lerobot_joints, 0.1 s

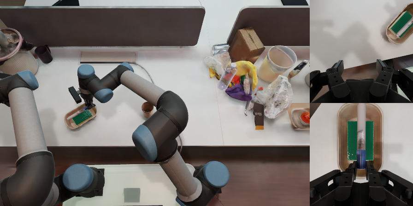R joints -137 -53 75 -115 -75 -81, 400 333 94, -14 21 -97, 83 56 0, 17. L joints -154 -100 107 -97 -90 39, 319 609 280, 0 0 -100, -23 -97 0, 64. Camera -135 -28 1206, 44 -1 -90, -3 -100 0
{"right_j1.pos": -136.9, "right_j2.pos": -52.7, "right_j3.pos": 75.4, "right_j4.pos": -115.1, "right_j5.pos": -75.5, "right_j6.pos": -81.0, "right_grip.pos": 20, "left_j1.pos": -154.4, "left_j2.pos": -99.8, "left_j3.pos": 106.7, "left_j4.pos": -97.0, "left_j5.pos": -90.2, "left_j6.pos": 38.9, "left_grip.pos": 75}

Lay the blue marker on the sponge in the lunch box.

{"right_j1.pos": -136.8, "right_j2.pos": -52.5, "right_j3.pos": 75.4, "right_j4.pos": -115.0, "right_j5.pos": -75.5, "right_j6.pos": -81.2, "right_grip.pos": 0, "left_j1.pos": -154.4, "left_j2.pos": -99.8, "left_j3.pos": 106.7, "left_j4.pos": -97.0, "left_j5.pos": -90.2, "left_j6.pos": 38.9, "left_grip.pos": 75}
